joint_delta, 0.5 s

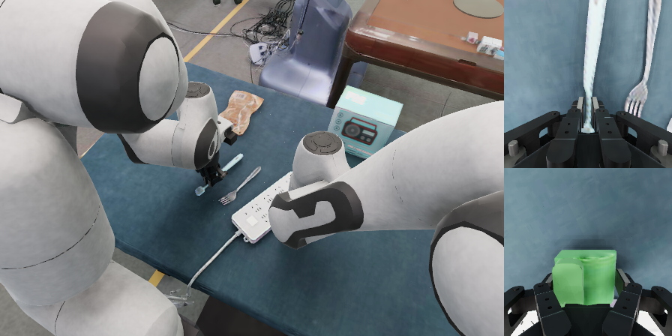R joints 20 20 17 -137 -13 155 115, 389 63 36, 0 0 -100, -93 37 0, 63. L joints -1 10 12 -153 -7 163 -19, 400 343 36, 0 0 -100, -14 -99 0, 8. Camera -3 5 801, 53 26 -81, 46 -89 1

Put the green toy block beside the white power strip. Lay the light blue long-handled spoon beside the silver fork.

R514524486510484513514522 L512524485503474526521524
